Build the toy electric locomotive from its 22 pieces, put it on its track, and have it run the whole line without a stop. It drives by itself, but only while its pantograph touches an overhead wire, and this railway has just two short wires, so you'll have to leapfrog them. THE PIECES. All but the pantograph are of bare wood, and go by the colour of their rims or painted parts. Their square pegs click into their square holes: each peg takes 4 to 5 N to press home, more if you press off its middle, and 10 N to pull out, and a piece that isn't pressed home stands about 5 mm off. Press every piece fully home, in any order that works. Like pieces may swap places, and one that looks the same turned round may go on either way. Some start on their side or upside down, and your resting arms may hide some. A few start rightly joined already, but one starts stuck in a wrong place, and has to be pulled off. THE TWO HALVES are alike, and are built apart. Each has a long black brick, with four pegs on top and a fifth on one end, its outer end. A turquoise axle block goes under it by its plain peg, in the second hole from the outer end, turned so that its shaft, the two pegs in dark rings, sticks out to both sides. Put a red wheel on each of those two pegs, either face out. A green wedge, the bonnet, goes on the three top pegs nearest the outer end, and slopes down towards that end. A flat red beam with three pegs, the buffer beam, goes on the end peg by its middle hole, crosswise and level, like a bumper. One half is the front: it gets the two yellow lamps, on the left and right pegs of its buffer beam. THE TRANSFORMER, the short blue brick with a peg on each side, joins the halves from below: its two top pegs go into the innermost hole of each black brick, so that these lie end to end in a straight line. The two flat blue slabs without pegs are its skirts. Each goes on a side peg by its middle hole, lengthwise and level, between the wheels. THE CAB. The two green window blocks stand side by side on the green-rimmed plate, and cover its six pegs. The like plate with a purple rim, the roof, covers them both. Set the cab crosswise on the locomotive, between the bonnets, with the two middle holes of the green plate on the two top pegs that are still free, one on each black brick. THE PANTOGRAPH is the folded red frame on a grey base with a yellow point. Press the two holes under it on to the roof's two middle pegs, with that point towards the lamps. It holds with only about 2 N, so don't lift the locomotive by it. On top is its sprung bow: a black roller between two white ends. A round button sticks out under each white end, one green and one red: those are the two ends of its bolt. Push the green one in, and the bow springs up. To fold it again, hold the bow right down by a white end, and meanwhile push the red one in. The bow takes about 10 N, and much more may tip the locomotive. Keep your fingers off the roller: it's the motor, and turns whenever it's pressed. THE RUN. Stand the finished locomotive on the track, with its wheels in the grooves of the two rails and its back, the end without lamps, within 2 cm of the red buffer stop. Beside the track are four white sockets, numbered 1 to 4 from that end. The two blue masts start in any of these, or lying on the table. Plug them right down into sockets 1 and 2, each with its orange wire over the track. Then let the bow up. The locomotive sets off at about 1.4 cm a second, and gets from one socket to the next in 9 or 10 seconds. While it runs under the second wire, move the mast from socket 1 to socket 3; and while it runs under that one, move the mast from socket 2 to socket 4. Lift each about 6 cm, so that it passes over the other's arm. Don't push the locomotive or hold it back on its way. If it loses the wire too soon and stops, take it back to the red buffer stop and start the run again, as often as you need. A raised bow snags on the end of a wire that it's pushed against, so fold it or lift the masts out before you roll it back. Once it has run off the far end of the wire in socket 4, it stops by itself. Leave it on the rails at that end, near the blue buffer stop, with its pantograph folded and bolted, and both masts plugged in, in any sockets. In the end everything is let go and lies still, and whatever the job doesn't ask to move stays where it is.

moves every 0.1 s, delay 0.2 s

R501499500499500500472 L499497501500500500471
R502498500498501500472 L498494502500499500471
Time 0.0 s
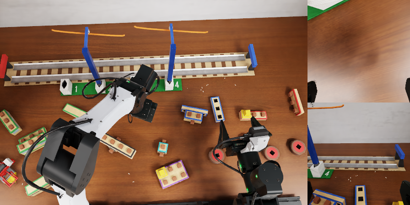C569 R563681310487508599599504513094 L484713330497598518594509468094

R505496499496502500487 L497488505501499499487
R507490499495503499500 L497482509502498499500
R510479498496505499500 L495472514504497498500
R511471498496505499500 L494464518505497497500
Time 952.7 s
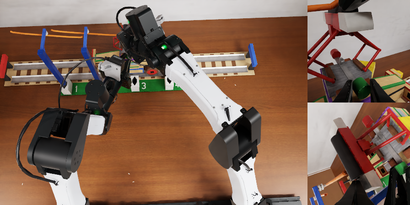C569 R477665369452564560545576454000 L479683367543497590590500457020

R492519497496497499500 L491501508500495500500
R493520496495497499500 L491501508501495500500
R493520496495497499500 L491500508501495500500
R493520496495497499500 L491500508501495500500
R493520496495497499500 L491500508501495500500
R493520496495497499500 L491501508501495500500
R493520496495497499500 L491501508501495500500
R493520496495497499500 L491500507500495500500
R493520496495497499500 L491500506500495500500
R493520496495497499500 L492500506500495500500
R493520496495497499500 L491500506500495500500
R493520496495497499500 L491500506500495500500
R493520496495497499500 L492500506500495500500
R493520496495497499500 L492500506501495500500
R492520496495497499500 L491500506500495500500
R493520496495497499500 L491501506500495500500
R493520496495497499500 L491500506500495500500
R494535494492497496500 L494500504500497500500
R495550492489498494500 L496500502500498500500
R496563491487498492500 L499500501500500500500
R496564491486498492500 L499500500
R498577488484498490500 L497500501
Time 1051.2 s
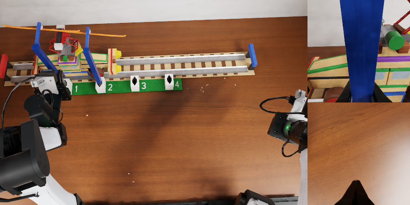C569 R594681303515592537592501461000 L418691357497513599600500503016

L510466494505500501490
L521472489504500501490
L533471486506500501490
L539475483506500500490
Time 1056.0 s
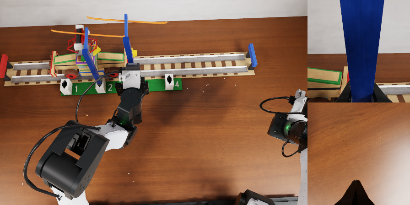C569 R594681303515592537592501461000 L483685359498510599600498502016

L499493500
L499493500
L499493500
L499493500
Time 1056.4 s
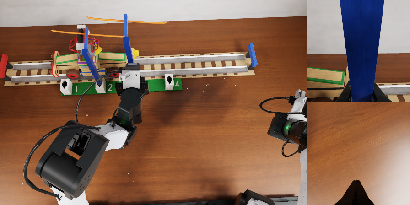C569 R594681303515592537592501461000 L483685359498510599600498502016

L499494500
L500494500
L500496500
L500496499
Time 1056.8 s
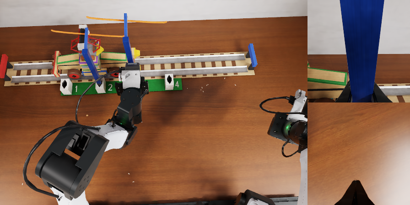C569 R594681303515592537592501461000 L483685359498510600600498502016

L500496499
L500496499
L499496500
L499496500
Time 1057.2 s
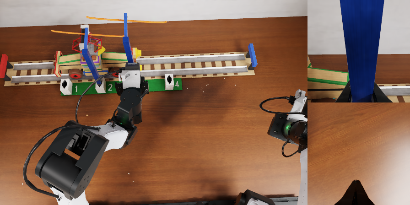C569 R594681303515592537592501461000 L483685359498510600600498503016

L500496500
L500497499
L500497500
L500498500
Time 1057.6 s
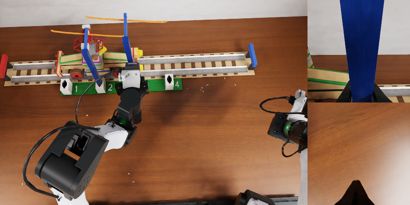C569 R594681303515592537592501461000 L483684359498509600600498503016

L500498499
L500498499
hold
hold
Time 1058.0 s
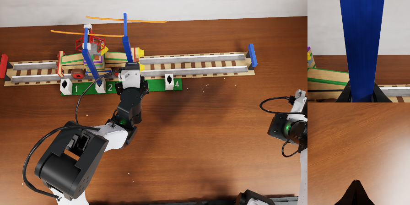C569 R594681303515592537592501461000 L483684359498509600600497503016

hold
hold
hold
hold
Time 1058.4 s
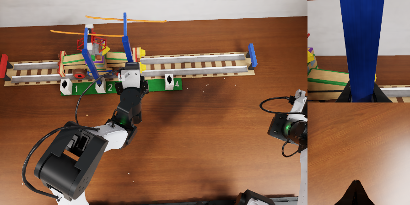C569 R594681303515592537592501461000 L483684359498509600600497503016

hold
hold
hold
L500512499496500502490
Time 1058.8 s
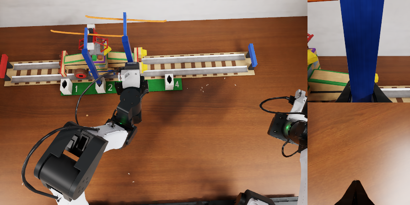C569 R594681303515592537592501461000 L483683359498509600600497503016

L500522499493500504490
L500525499492500504490
L499525500494499503490
L499525500494499503490
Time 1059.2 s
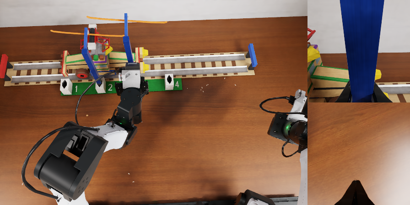C569 R594681303515592537592501461000 L483685359498512599600499503016

L499528500494499503490
L500532500493500503490
L500535500492500504490
L497541497487501505490
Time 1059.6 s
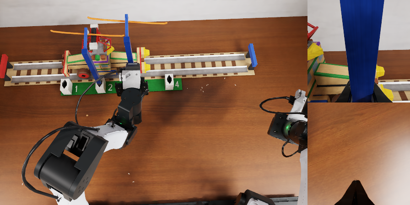C569 R594681303515592537592501461000 L483687359497513599600500503016

L495547494482502506490
L495554489484502505490
L492565484484502505490
L491568482484502505490
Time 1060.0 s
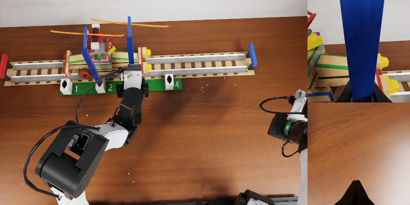C569 R594681303515592537592501461000 L483691359497519598600503503016

L491580482481502507490
L492580482480502507490
L492579482479502508490
L492579482479502508490
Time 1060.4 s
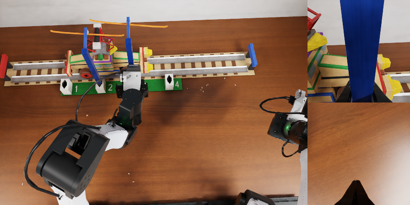C569 R594681303515592537592501461000 L482690359497517599600501503016

L492579482479502508490
L492579482478502508490
L492579482478502508490
L492578482479502508490
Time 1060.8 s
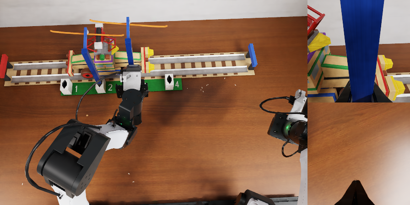C569 R594681303515592537592501461000 L482690359497516599600501503016

L492578482479502508490
L492579482478502508490
L492579482478502508490
L492578482479502508490
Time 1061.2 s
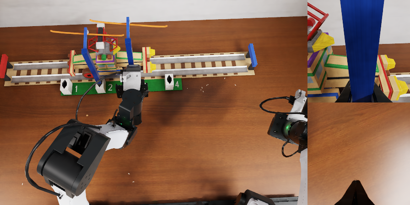C569 R594681303515592537592501461000 L482690359497516599600501503016

L492578482479502508490
L492579482478502508490
L500500500500500500490
hold
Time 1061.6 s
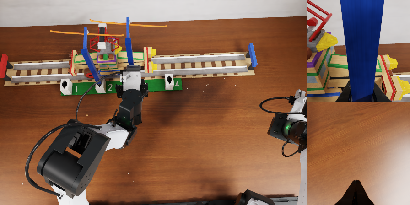C569 R594681303515592537592501461000 L482690359497516599600501503016

L500504500
L501505500
L500505500
L501505500
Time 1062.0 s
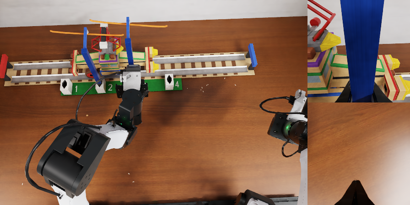C569 R594681303515592537592501461000 L482690359497516599600501503016

L501505500
L500505500
L500505500
L501497501501500499490
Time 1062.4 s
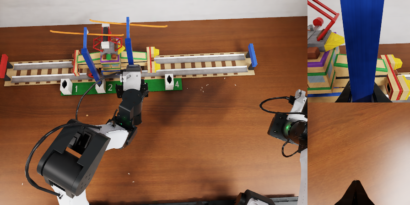C569 R594681303515592537592501461000 L482690359497516599600501503016

L501488503503500498490
L501476504506500497490
L502464504509500495490
L502470504507500496490
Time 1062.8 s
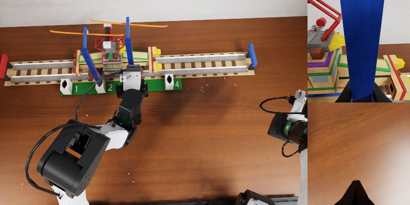C569 R594681303515592537592501461000 L482690359497516599600501503016

L501482502504500498490
L501498501
L501507500498500501490
L500511500
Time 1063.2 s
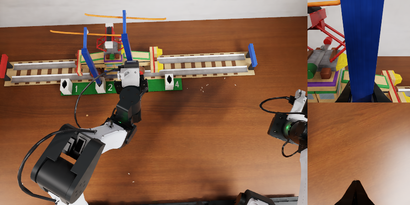C569 R594681303515592537592501461000 L483682359498510600600497503016

L500514500497500502490
L500515499496500502490
L500515499496500502490
L499515500496500502490
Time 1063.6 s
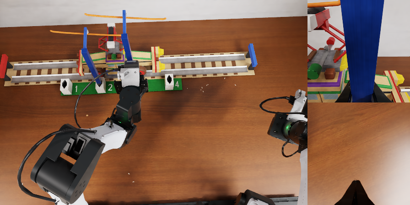C569 R594681303515592537592501461000 L483682359498509600600497503016

L499514500497500502490
L500514500497500502490
L500514499497500502490
L500514499497500501490
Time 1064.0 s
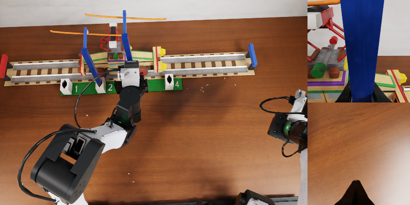C569 R594681303515592537592501461000 L483682359498510599600497503016

L500514499497500501490
L500514500497500502490
L500514500497500502490
L500514500497500502490
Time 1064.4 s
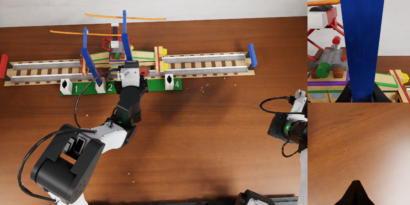C569 R594681303515592537592501461000 L483682359498510599600497503016

L500514500497500501490
L500514500497500501490
L500514499497500501490
L500514499497500502490
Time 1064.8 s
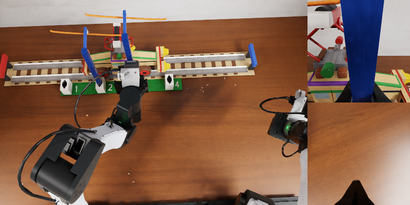C569 R594681303515592537592501461000 L483682359498510599600497503016

L500514500497500502490
L499514500497500502490
L500514500497500501490
L500514499497500501490
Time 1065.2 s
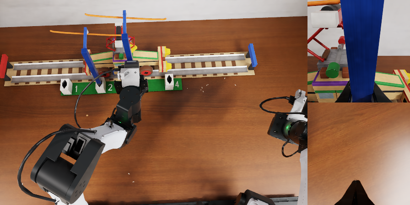C569 R594681303515592537592501461000 L483682359498510599600497503016

L500514499497500501490
L500524499494500502490
L500534499491501503490
L500541499489501504490
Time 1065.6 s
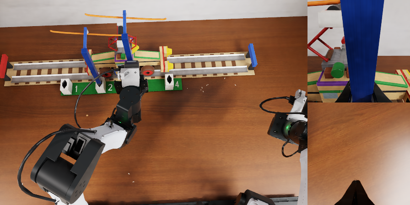C569 R594681303515592537592501461000 L483682359498510599600497503016

L501546499489501504490
L500543499490500504490
L500539499491500503490
L500534498492501503490
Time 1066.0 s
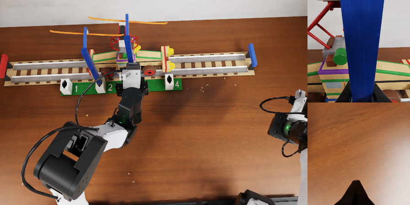C569 R594681303515592537592501461000 L483688359497516599600501503016

L500533498493501503490
L501539497490502503490
L501543495487503504490
L498556490485502505490
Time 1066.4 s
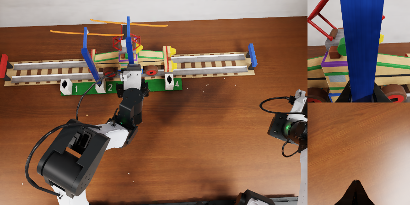C569 R594681303515592537592501461000 L483691359497517598600501502016

L495570484483502506490
L495572482483503506490
L495571482482503507490
L495580479479503508490
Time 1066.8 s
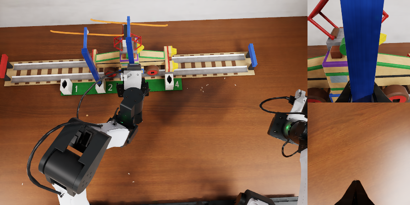C569 R594681303515592537592500461000 L483692360497517598600501503016

L495579479479503509490
L495578479479503509490
L494574478480503509490
L493574477480503509490
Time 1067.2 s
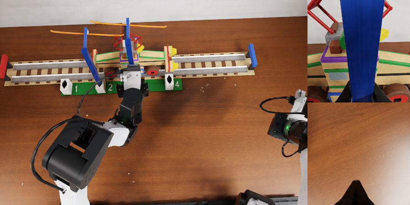C569 R594681303515592537592500461000 L483695361498519598600500503016

L493570478481503509490
L493571480483502506490
L494569482485501503490
L495563483487502507490
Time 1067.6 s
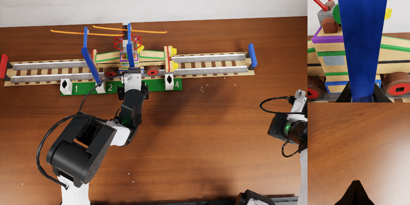C569 R594681303515592537592500461000 L483700360498522598600500502016

L497558485487504511490
L498542490490503507490
L499526495493502503490
L499527495493502503531
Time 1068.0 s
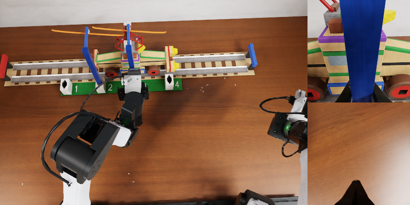C569 R594681303515592537592500461000 L483700360497518598600500503016

L499527495492502503531
L499528495492502504522
L499529494492502504500
L499529494492502504500
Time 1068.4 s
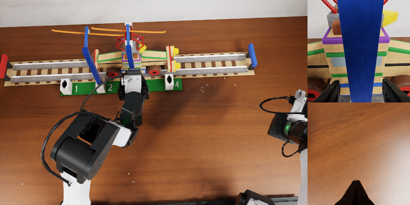C569 R594681303515592537592500461000 L483699360497517598600499503046

L499529494492502504500
L499532484490502505500
L499535473489502505500
L490533462489502505500
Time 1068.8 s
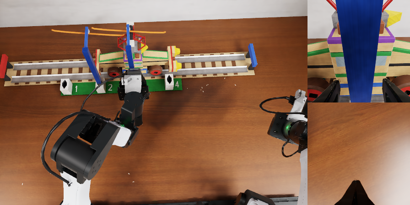C569 R594681303515592537592500461000 L483699360497517598600499503046

L483529454490502505500
L469526466491501504500
L460528479491500504500
L460532488490501504500
